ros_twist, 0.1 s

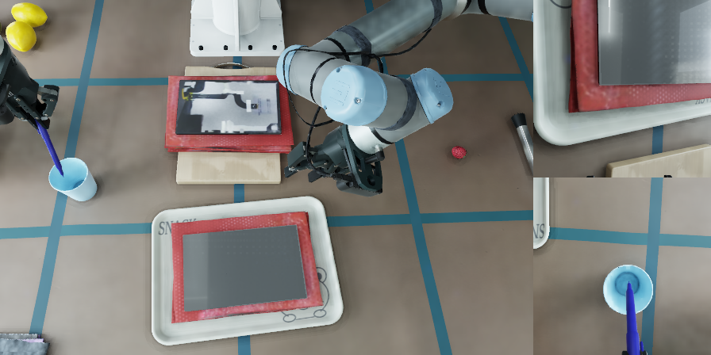R 457 -357 207, 0 0 -100, 3 -100 0, 12. L 530 122 100, 1 -52 -85, 2 -85 52, 61. Camera 850 2 799, -41 7 -91, 6 100 5

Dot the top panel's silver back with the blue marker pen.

right_twist: {linear: {x: 0.001, y: 0.001, z: 0.013}, angular: {x: 0.00, y: 0.00, z: 0.00}}
right_gripper: {position: 0.000}
left_twist: {linear: {x: -0.006, y: -0.002, z: 0.002}, angular: {x: 0.00, y: 0.00, z: 0.00}}
left_gripper: {position: 0.060}
